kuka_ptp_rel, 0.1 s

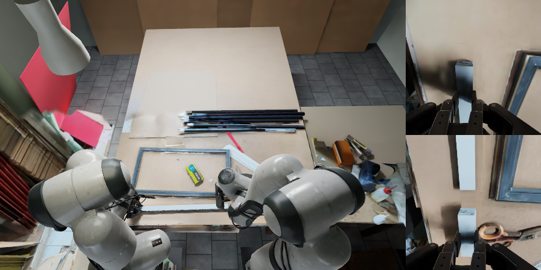R joints 21 -1 1 -168 -40 156 -31, 268 -166 49, 0 -28 -96, 100 1 0, 23. L joints 22 7 1 -166 -50 159 -19, 258 346 19, 0 -30 -96, 100 1 0, 24. Camera -87 2 1205, 55 2 -83, 0 -100 -2

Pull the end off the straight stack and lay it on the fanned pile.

R: PTP_REL {A1 0.05, A2 -0.38, A3 0.00, A4 -0.08, A5 0.52, A6 -0.28, A7 -0.47}
R: GRIP(0.1)
L: GRIP(4.3)
